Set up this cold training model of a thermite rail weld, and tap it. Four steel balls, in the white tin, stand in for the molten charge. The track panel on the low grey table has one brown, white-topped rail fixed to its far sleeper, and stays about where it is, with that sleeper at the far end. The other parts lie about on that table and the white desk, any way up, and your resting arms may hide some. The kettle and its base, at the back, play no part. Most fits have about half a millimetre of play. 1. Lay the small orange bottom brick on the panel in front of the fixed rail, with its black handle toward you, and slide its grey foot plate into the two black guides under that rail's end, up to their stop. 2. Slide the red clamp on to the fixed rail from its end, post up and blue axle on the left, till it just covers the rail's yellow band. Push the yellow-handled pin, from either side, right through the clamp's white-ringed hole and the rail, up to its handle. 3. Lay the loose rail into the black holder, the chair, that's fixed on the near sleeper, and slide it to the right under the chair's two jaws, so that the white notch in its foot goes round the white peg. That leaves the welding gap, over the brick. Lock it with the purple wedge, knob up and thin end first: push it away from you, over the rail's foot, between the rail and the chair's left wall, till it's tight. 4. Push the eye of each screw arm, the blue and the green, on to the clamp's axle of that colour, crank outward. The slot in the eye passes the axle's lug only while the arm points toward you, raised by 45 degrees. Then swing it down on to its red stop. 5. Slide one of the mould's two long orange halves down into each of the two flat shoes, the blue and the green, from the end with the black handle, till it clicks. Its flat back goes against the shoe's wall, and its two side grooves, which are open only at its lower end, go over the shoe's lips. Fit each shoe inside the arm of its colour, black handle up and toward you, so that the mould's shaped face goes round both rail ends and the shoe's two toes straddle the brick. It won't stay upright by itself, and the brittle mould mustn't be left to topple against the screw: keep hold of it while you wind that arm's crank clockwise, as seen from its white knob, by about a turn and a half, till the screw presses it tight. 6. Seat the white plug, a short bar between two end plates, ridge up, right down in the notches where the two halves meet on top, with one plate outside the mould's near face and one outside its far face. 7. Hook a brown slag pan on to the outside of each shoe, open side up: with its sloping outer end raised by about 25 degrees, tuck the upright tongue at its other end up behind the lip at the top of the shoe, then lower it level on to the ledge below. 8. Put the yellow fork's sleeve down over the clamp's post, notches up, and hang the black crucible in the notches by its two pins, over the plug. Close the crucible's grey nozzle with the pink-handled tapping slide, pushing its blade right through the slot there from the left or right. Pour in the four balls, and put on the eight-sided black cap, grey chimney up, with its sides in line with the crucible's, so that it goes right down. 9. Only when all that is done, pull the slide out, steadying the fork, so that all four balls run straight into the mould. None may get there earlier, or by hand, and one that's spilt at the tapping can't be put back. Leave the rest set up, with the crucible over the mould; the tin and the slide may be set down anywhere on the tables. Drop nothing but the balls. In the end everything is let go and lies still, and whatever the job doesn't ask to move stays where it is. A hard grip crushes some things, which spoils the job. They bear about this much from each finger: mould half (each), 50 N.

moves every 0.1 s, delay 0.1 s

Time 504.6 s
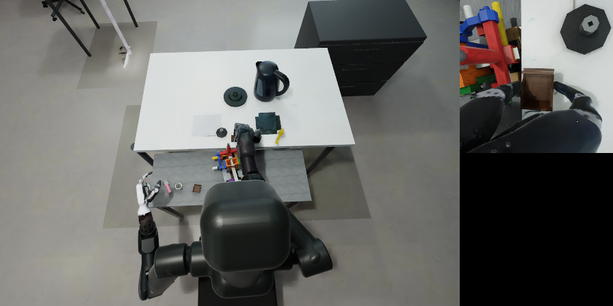C567 R498759385477596484493515599037e518719306 L407735319569498572434458562047e413754210

R510490493507485494490
R507493490506485494490 Le507504502
R505493489506485493490 Le508505502
R503493489507486493490e515520493
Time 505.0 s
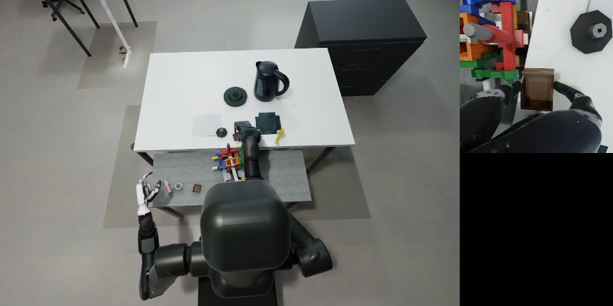C567 R501753383488599491472506596037e520725303 L407735319569498572434458562047e414755211

R502494488507486493490e520522494
R508498487508486490490
R512498488508487490490
R508498487509488492490
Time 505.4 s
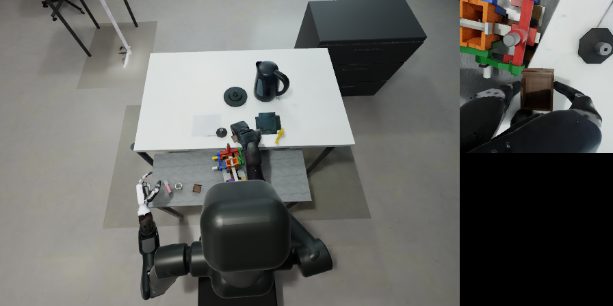C567 R500749378499600501452499588037e525731301 L407735319569498572434458562047e415755211

R504497486510488492490e525521492 Le508505503
R505499484510488492490e532523492 L509500500501503506500e506504504
R512501485511489490490 L517498499503507511500
R515501485511490491490 L522498499504509515500
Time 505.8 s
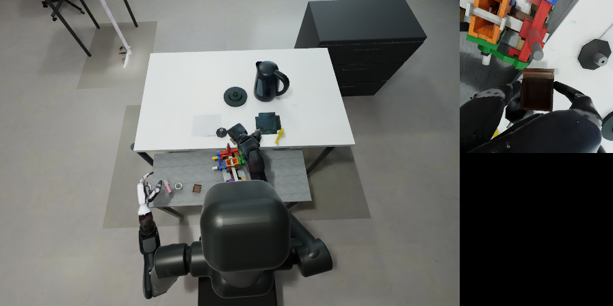C567 R499746372507598517436492576037e532738298 L409735319571501571438455564047e416756212

R510500483511489492490 L523501499503509516500
R506499482511488491490e537516492 L524503500502510516500
R506499482511488491490e542513495 L525504500502510517500
R510498484512489490490 L524503501502509517515e493499509
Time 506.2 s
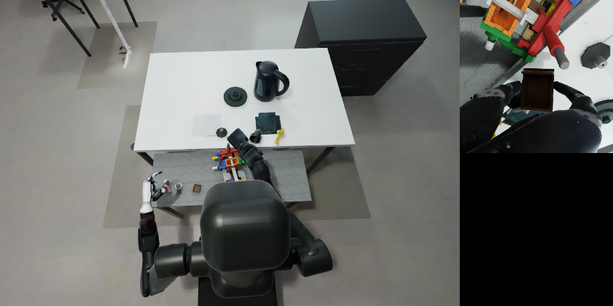C567 R501744366513593534423488562037e541744295 L418735319577515562457440568047e414756213

R509498485512490490490 L524503502502509517515
R504497483511489491490e536503498 L525500504502509517509
R500497482510487490490e538499501 L525498504502509518500
R501496485511488490490 L526495505503508518500
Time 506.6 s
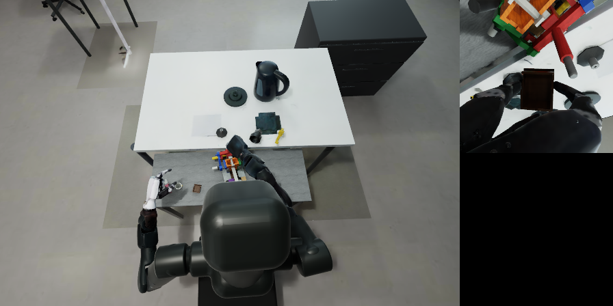C567 R501742359516584551412488547037e553747294 L428737320577534554480432571059e410755217

R500496486511488491490 L525494505503508518500
R495497484510487491490e530492505 L525493505503508517500e476488517
R493498484510486490490e530489508 L524493505502508518500e472484519
R493497486511486491490 L523493504502508519500
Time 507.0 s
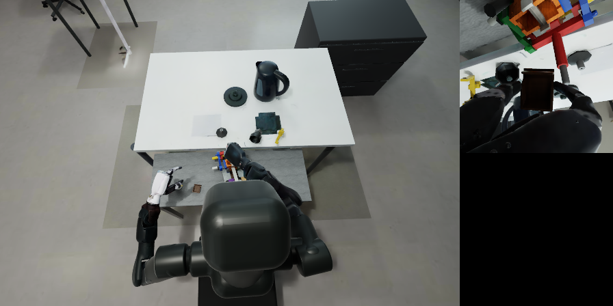C567 R499741352514574566404493528037e563745295 L437735323572551548504429570059e405753223

R491495487511486492490 L523492504502508518500
R488498487510486492490e520484512 L522493503502508518500
R486499487510486491490e518481514 L521494503502508518500e477482527
R486499488510486491490 L521495503502508518500e477480529
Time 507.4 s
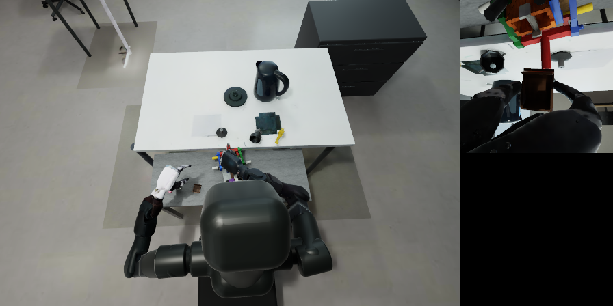C567 R493741346506563577400500508037e570741298 L446733324562567542528432568059e397748231

R484499488510485492490 L520496503501508519500
R482502487509484493490e511480515 L520497503500508519500
R483504487508484492490e510477517 L520496504501508519500
R485505489509485492490 L520497506501508519500
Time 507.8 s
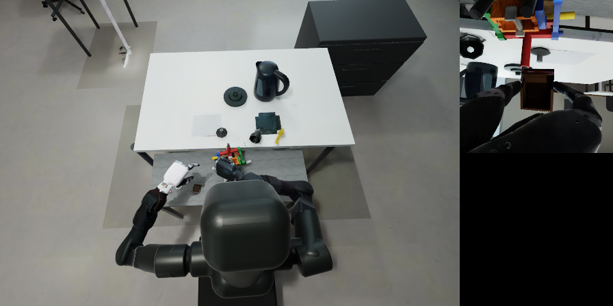C567 R486742340494553585401509487037e573735303 L454733326547581535550443565059e390742242

R485506489509485492490 L521497507501507518500
R486510488507485492490e503477516 L523497509500507518500
R487512487506485491490e502473519 L526498510499508518500
R494505496505492494490 L527496511500508516500
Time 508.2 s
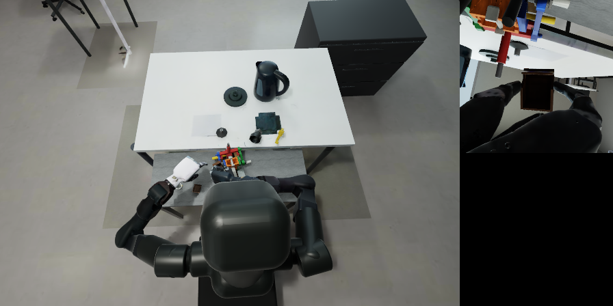C567 R480745333479545587408521467037e574729308 L461734328528592529569460561059e390738258

R499499502503498498490 L526495510501508512500
R501498504e502483510 L522495508500506509500
R502500502e502479512 L514497506500504507500
R503499503 L511498506500503505500
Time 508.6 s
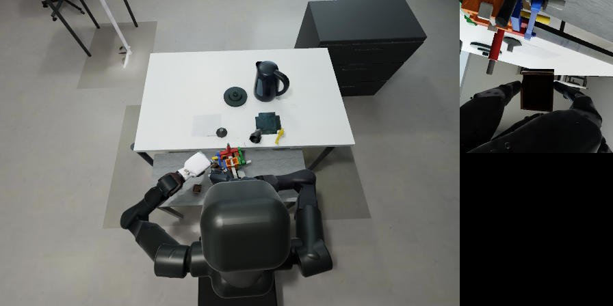C567 R478746332476543587410523463037e574724311 L470733331515595526579472554059e394734274

R503498504 L509499505500502505500
R502500502 L509500504499502505500
R501502500e499478511 L509499503499502504500
Re498474514 L508500504500502504500
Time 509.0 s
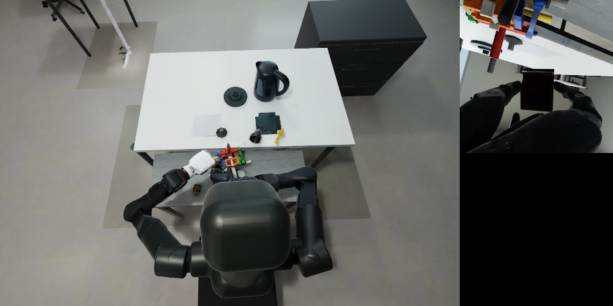C567 R478746333476543587410524463037e574720313 L473733333510596525583478552059e396732281

R501498502 L508500504500502504500
R500497503 L506501503499502504500
L503500502
R501502499e498489505
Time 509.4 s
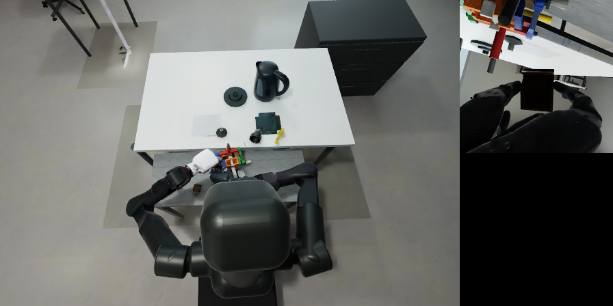C567 R479745333476542587410525463037e574715316 L475733334506597525585481550059e399730285

Re499490505
L499502500
L499502500
hold
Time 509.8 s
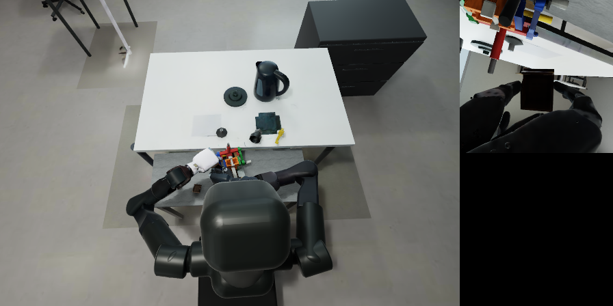C567 R479745333476542587410525463037e573713317 L475732335506597525585482550059e399730286

hold
hold
hold
hold
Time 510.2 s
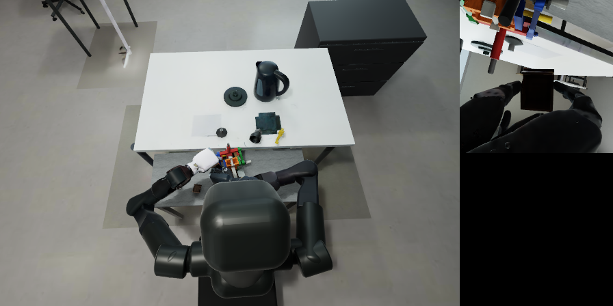C567 R479745333476542587410525464037e573713317 L475733335506597525585482550059e399730286

L501505501
L502509502
L502509502499500499500
L501508501
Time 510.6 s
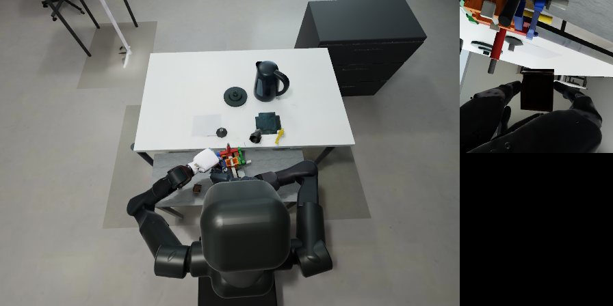C567 R479745333476542587410524464037e573713317 L476734335505597524585483550059e399731286

L500508501
L500507501
L501507501e498500498
L501507501e498500498
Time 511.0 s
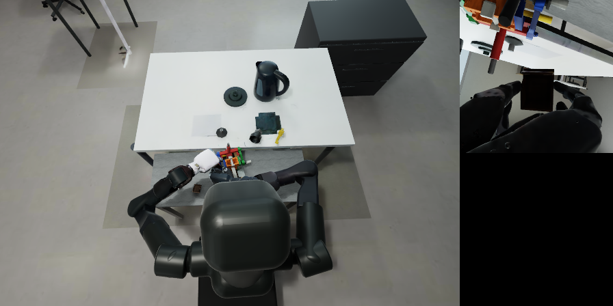C567 R479745333476542587410524464037e573713317 L476737335506597524585482550059e400732285

L499505501
L498502501
L499501500500500500460
L499500500500500500460
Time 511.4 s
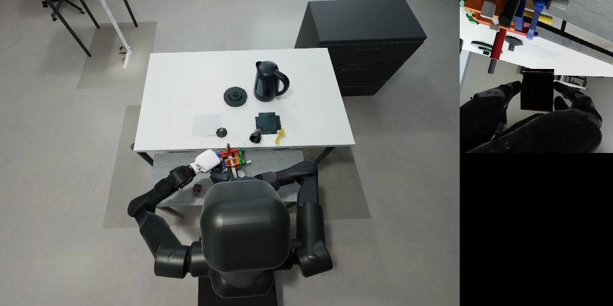C567 R479745333476542587410524464037e573713317 L477738336506597524585482549059e400732284

L499499500500500500460
L499499500500499500468
L499500500500499500468
L500499500500500499468
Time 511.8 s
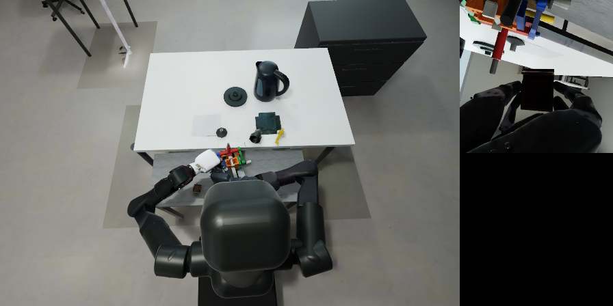C567 R479745334477542588410525465037e573713317 L477739336506597523585483550039e399732284

L500499500
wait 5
R500500500500500500530
R500500500500500500530
R500500500500500500521
R500500500500500500506
R501498497
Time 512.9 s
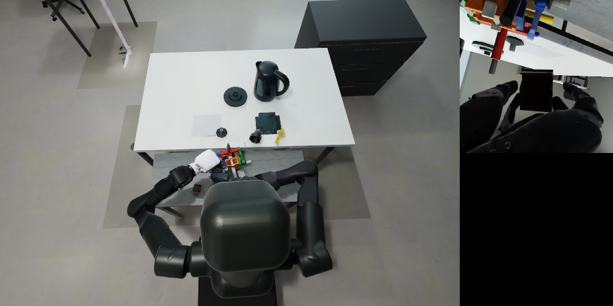C567 R479745334477542588410525464055e573713317 L477738336506597524585482550038e399732284

R502497494
R502495490e499492504
R502495489e498491504
R502495493
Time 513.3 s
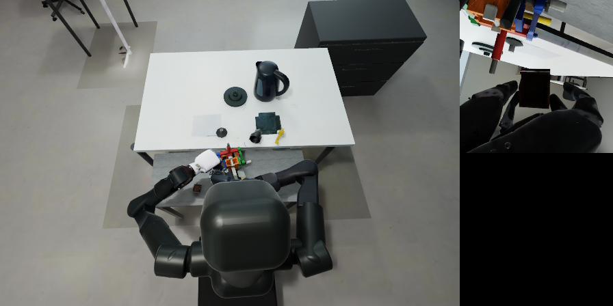C567 R479745330476543587410524463055e573712318 L477738336506597524585482550038e399732284

R502494495
R502495495
R502496494
R502496493
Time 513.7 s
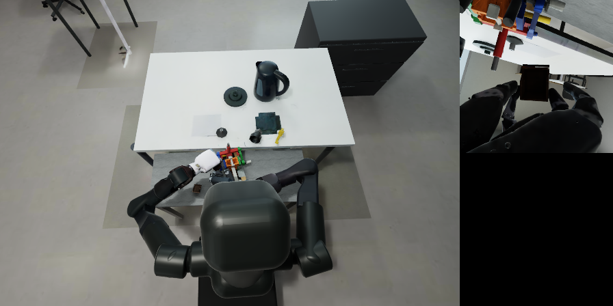C567 R480743328476543587410524463055e573711318 L477738336506597524585482550038e399732284

R502496493
R501496493
R501498496
hold
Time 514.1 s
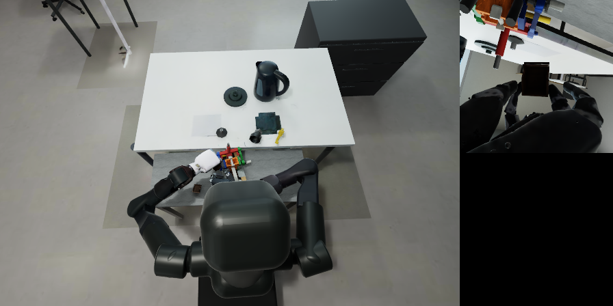C567 R481742326476542587410524464055e573711318 L477738336506597524585482550038e399732284

hold
hold
R509500500498504505500 L499506500497494497490
R518500499495508511500 L498511501495488493490
R528503500494511514500 L497514500493485490490
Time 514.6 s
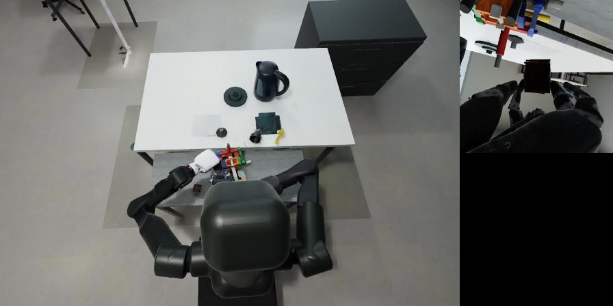C567 R482740325476542587408520465055e575712317 L476739336508597522582481554038e400734283

R533506501494512514500 L498515498492485489490
R536506503494512513500 L497515499492485490490
R537505504494513513500 L497515499491485490490e524532479
R539504507495514513505e535527462 L499513500491485490490e530535479
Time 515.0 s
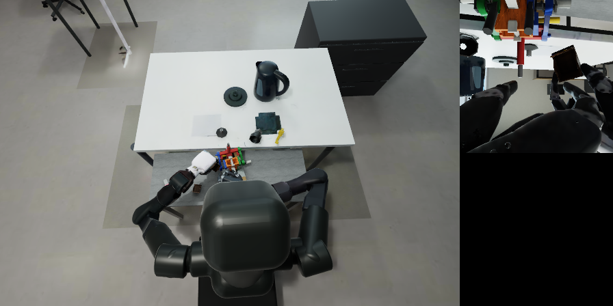C567 R492740327480545587402499478055e586720309 L474744337516597516566477572038e403742276

R540504509496513513505e534528457 L502512500492485488490
R542506511496514513500 L502511501492486488490
R543507513496514512500 L501511502492486489490e534525483
R529506508497509507500 L501507501495491493490e533522487
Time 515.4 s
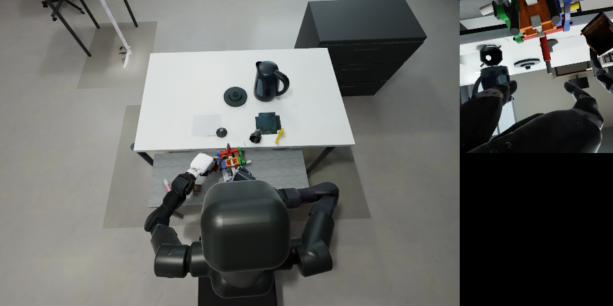C567 R505739331486546588402480495057e598728297 L473748338527596511547477585038e413752270

R529505511498509506500e515520464 L504507500494491492490
R532502514499510510500e514524458 L501508502494489491490
R529507510498510508500 L501506502495491493490e531515489
R530513508497510508500 L500508501494490493490e538516487
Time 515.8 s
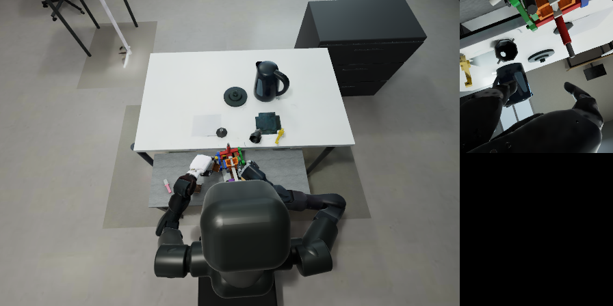C567 R515737337491545589406468506057e604734286 L473751339534593509533479592038e424758266

R533507511498510511500e507517465 L501509502493488490490
R527505510498509508500e503517468 L502508501495491492490
R529510507497510508500 L499509501495490493490e533509489
R530511507497510511500 L497510502493487492490e542509488
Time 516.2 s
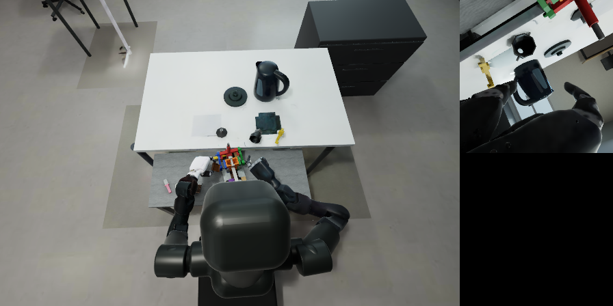C567 R525738342495546589412457518057e607739275 L472754340541591509518482597038e435763263

R535510510497513513500e495520464 L500513501491485489490
R535511510497513513500e489524463 L500513502492485488490
R531514508496513514500 L499512503492485489490e543502491
R530517508495513514500 L499512503492485489490e548500493
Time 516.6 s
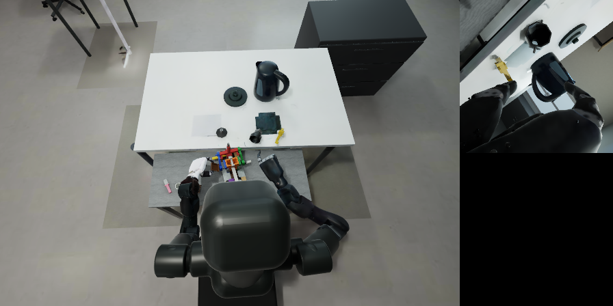C567 R537739347501548588424443531057e606744265 L470758341550586510496490599038e449765259

R528512510496513514500e479522477 L505510503493487488490
R527508512497513513500e473523479 L505510503494488490490
R515509506497509509500 L503507502496492494490e533495498
R511510505497507508500 L507505502498497497490e531494499
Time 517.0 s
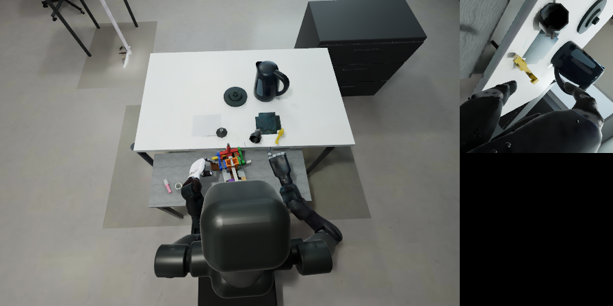C567 R547742352507552585441433545057e600751258 L470762343559580513478500598038e462765258

R512507507498507508500 L511503502
R515505509499508507500e474516491 L511502502
R511503507499506506500e471517489 L507501502
R507505504498505506500 L505500501
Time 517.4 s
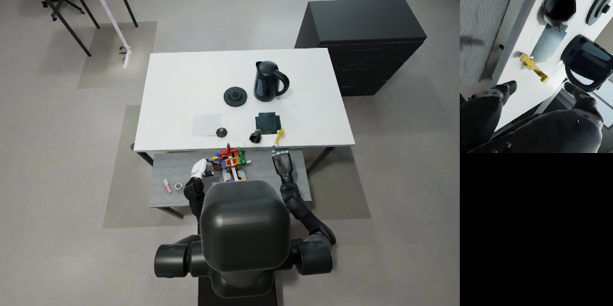C567 R552744355509555583451430552057e594755256 L472764343560579513476502597038e470763258

R506506503499504505500 L503500501e510497500
R506505503499503504500e478510494 L502500501e510497501
R507505503499504504500e474511493 L502499501
R506504503499504505500
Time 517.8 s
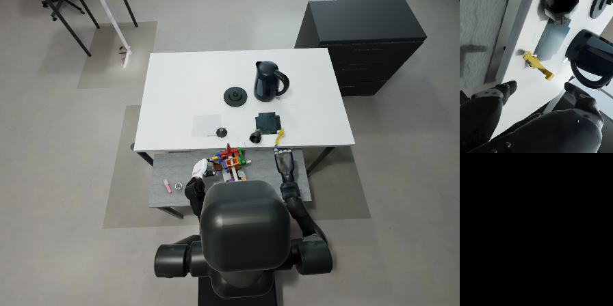C567 R554745356510557582457428555057e588758253 L473764343560579513477502597038e472763258

R504505503499503505500
R502503502499502502500e486505498
R502501501e488504498
hold
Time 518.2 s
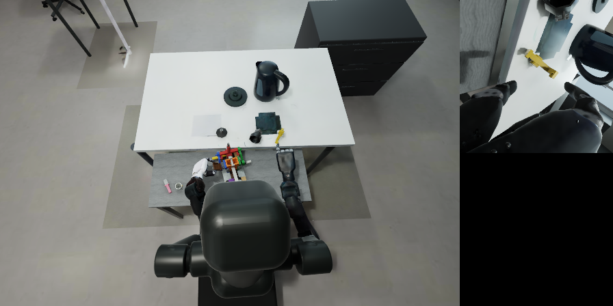C567 R555746358510558581462427557057e582760252 L473763344560579513477501597038e472763258

R500502499
R501502499
hold
hold
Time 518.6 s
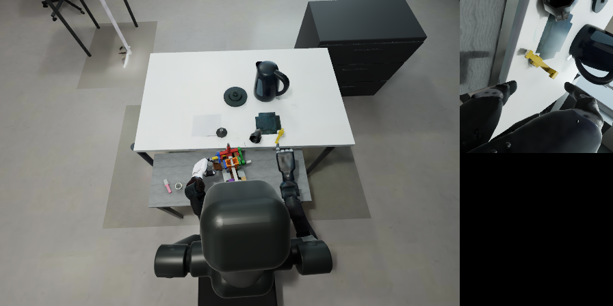C567 R555746357510558581462427557057e581761252 L473763344560579513477501597038e473763258

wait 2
Re500500500 Le495502499
L502501502500500499490
L504502504
L502502503
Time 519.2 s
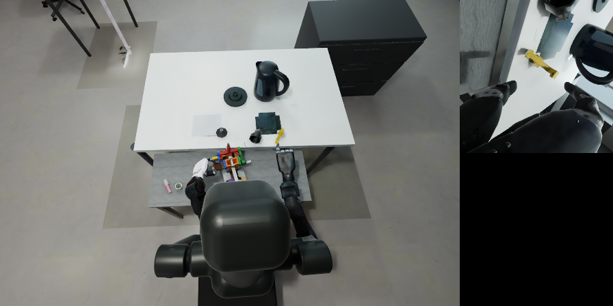C567 R555746357510558581462427557057e581761252 L474764344561578513477502597038e473763258

Re500500500 L501500502e498501500
L502502501
L504504501500500499490
L505504500
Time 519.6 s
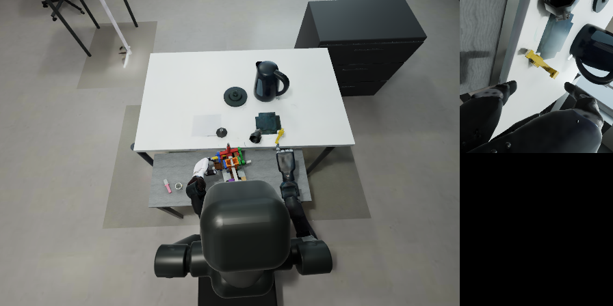C567 R555746357510558581462427557057e581761252 L474764345561578513476502597038e473763258

L503503500
hold
hold
hold
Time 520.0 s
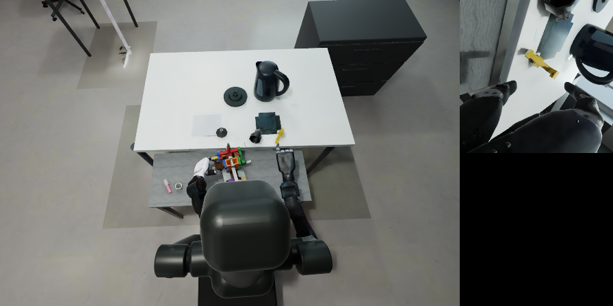C567 R555746357510558581462427557057e581761252 L475765345561578513477502597038e473763258

L502502499
Re500500500 L502501499e496502498
L503502500499499499490
Re500500500 L502501500e496501499
L501500501
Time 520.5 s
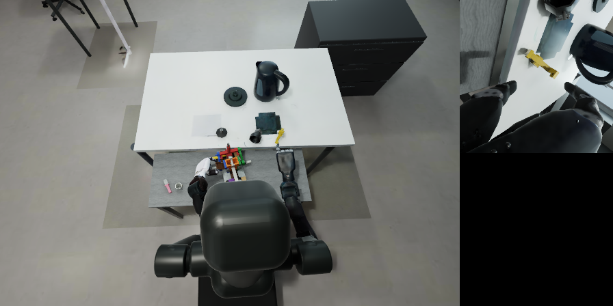C567 R555746357510558581462427557057e581761252 L476765345562578513476502597038e473763258

L501499502
L502499502
Re500500500 L502499501e499500500
L503499501
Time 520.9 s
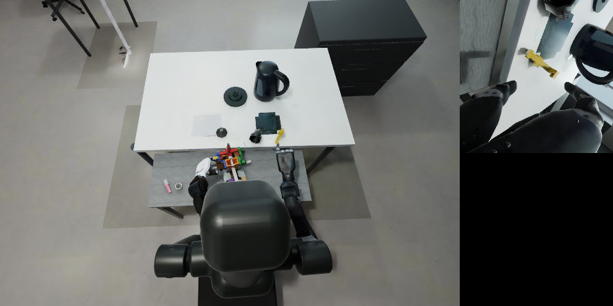C567 R555746357510558581462427557057e581761252 L477765345562577513476503597038e472763258

L502499501
hold
hold
hold
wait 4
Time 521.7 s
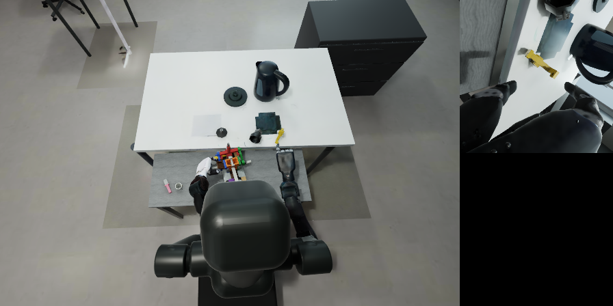C567 R555746357510558581462427557057e581761252 L478765346562577513476503597038e472763258

L500499499501501500490
L499498499
Re500500500 L499499499e499500501
L500498499e505498501
L500497499
L501496499
